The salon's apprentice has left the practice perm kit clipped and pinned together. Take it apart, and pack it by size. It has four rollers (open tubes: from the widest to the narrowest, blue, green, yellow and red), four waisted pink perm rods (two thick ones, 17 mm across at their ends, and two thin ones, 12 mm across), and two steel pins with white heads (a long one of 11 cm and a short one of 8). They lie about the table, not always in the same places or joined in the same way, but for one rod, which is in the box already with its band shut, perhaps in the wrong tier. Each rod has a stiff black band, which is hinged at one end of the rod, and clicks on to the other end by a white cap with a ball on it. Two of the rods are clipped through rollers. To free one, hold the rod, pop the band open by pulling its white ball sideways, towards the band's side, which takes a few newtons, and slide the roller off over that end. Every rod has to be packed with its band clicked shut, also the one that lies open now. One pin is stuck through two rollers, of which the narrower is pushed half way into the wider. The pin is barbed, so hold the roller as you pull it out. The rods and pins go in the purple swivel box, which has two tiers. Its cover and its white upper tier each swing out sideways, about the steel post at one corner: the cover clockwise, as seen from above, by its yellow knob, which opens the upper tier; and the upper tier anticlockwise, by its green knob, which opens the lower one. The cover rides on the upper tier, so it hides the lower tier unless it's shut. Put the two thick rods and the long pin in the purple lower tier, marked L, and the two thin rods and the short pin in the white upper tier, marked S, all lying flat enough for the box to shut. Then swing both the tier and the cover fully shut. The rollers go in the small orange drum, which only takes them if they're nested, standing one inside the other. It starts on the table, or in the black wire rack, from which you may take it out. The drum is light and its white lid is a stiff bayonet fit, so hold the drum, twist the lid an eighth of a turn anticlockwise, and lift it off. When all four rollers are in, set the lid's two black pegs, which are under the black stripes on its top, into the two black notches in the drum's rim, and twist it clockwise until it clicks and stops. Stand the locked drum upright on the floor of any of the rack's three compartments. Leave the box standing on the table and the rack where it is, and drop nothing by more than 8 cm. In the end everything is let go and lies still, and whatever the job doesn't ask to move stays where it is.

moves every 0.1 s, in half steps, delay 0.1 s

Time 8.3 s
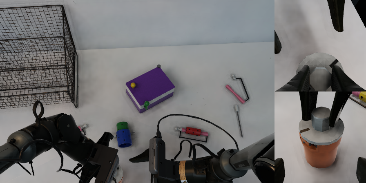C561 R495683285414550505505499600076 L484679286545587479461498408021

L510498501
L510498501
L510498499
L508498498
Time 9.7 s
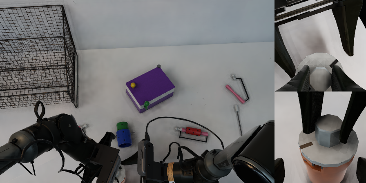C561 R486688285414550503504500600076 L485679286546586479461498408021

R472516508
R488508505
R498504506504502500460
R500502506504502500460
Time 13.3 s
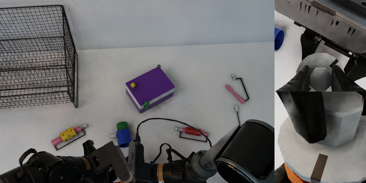C561 R482690285413550504504499600053 L486672287546586520542498409021

L496490498
L496490498
L498492498
L500494500
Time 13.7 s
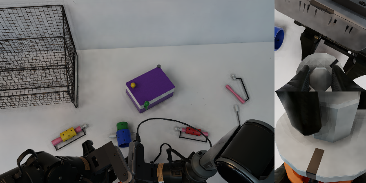C561 R482690285413550504504499600053 L485671287546586520541498409021

hold
hold
hold
hold
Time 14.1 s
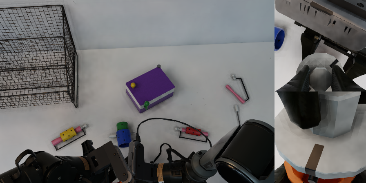C561 R482690285413550504504499600053 L485671287547586520541498409021

R500500500500500500523 L484496507502490498490
R500500500500500500523 L469494512504482496490
R520490499500500500519 L433500522506462494490
R536474500 L406510531508448494490
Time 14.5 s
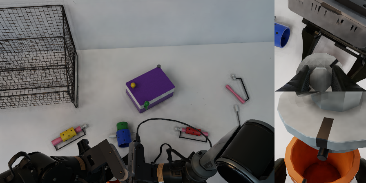C561 R483691285414552504504499600075 L481670289546585525549499413022

R554462499 L384532530506434496490
R564456495 L374548525504430498490
R556458497500508502500 L387560512500436498490
R544462498498514502500 L404562503496446500490
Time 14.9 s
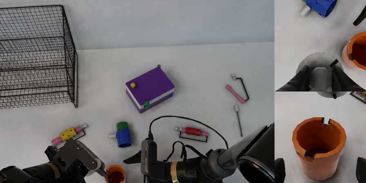C561 R493685285414552505505499600075 L461676292533585542578500437022

R534466510496528502500 L434554496494462500490
R527468521494538504500 L454546494496474500490
R530468540488554503484 L476546497498486500490
R531468548484562505484 L486550497498492500490
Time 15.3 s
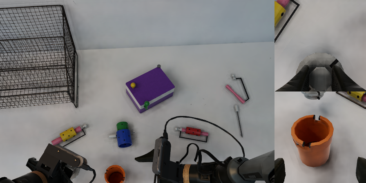C561 R498681287417553519522501597068 L452684291525586545588499453022

R535472556474574509492 L496548500
R537476562467580512500 L498546500
R529486564457584518500 L500532500
R519492561453582522500 L498518498
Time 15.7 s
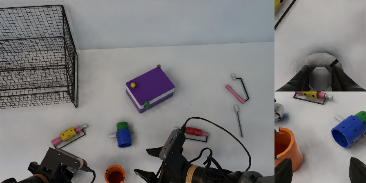C561 R504678296429556542560517578060 L451690291524586544589499454022

R493498554449578525500 L498510498500500500514
R475500549448576527500 L498508496500500500512
R460508536451564525500 L496508496500500500509
R455518524455554522500 L496510496
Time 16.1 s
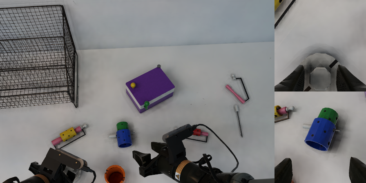C561 R502678304442562553582543539060 L451690292525586545589498454032

R457518514467538516500 L498508496
R463516510475528513500 L498504498
R476508507488516507500
R486502505496508506500
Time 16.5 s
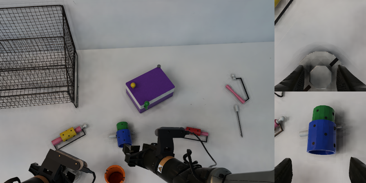C561 R496681305447567552583552518060 L451691291524586545589498454032

R492498506
R494496506
R494496506
R494496506
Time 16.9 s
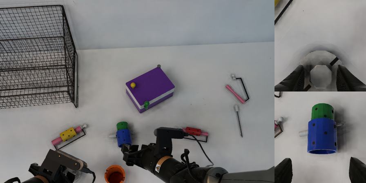C561 R496682305447568551583554514060 L451691291524586545589498454032

R494494506
R496494506
R498494504
R498498502
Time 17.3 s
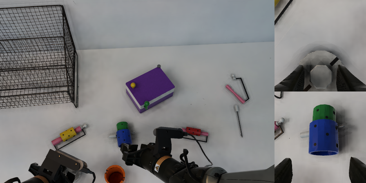C561 R495682305447567552583554515060 L451691291524586545589499454032

hold
hold
hold
hold
